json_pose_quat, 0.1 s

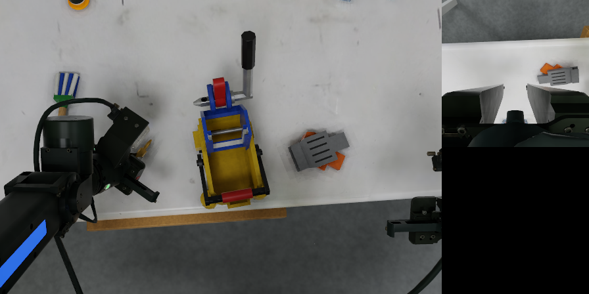R 318 -258 153, 42 0 -91, 0 100 0, 32. L 419 176 32, 37 -31 -87, 59 81 -4, 12. Camera 261 33 759, 24 -1 -97, -2 -100 0
{"right": {"position": [0.318, -0.258, 0.153], "rotation": [0.214, 0.001, 0.977, -0.002], "gripper": 0.032}, "left": {"position": [0.419, 0.176, 0.032], "rotation": [0.231, 0.296, 0.922, -0.096], "gripper": 0.012}}

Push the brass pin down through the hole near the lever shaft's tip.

{"left": {"position": [0.423, 0.175, 0.038], "rotation": [0.239, 0.298, 0.919, -0.101], "gripper": 0.000}}
